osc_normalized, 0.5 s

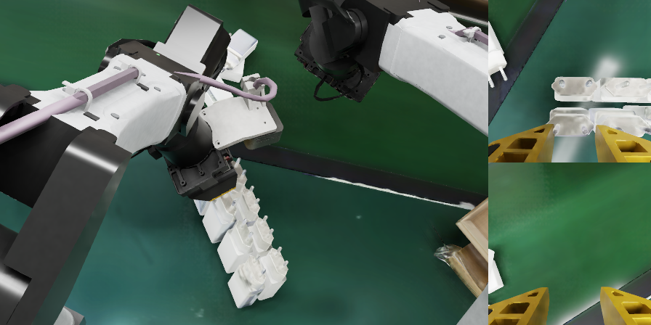R 416 -87 161, 62 -34 -71, -49 -87 0, 34. L 259 52 90, 25 -51 -82, -89 -46 1, 27. Camera -173 159 704, 58 -18 -79, 6 -96 27

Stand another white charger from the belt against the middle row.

[0.000, 0.000, 0.000, 0.000, 0.000, 0.000, 0.27, -0.041, 0.194, 0.395, 0.014, 0.019, 0.313, -0.03]
